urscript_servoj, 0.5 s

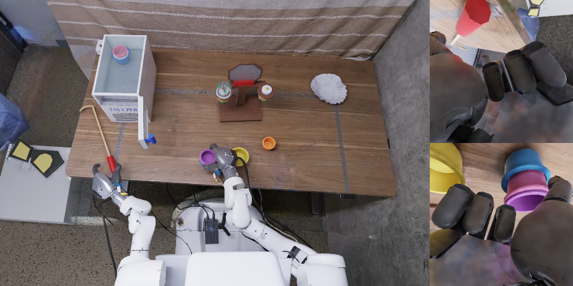R joints -56 -18 -56 -125 -78 -55 35, 441 65 69, 15 39 -91, -94 35 -1, 69, tips -58 -125 234, -60 -208 235, -22 -142 136, 2 -144 130, 17 -149 127. L joints 87 10 -8 -119 19 41 44, 405 497 51, 70 7 -71, -10 100 0, 63, tips -79 134 216, -80 209 217, -40 149 120, -16 154 117, 1 158 112. Camera 50 49 1221, 38 0 -93, 2 -100 1
servoj([-0.9701, -0.3101, -0.9825, -2.1755, -1.3696, -0.9685, 0.6057]) # right
rq_move(71) # right
set_thumb([-0.058, -0.125, 0.234]) # right
set_index([-0.060, -0.208, 0.235]) # right
set_middle([-0.022, -0.142, 0.136]) # right
set_ring([0.002, -0.144, 0.130]) # right
set_little([0.017, -0.149, 0.127]) # right
servoj([1.5200, 0.1706, -0.1397, -2.0856, 0.3267, 0.7162, 0.7623]) # left
rq_move(87) # left
set_thumb([-0.079, 0.134, 0.216]) # left
set_index([-0.080, 0.209, 0.217]) # left
set_middle([-0.040, 0.149, 0.120]) # left
set_ring([-0.016, 0.154, 0.117]) # left
set_little([0.001, 0.158, 0.112]) # left

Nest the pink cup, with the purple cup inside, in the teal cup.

servoj([-0.9868, -0.3104, -0.9731, -2.1505, -1.3336, -0.9545, 0.5475]) # right
rq_move(27) # right
rq_move(88) # left
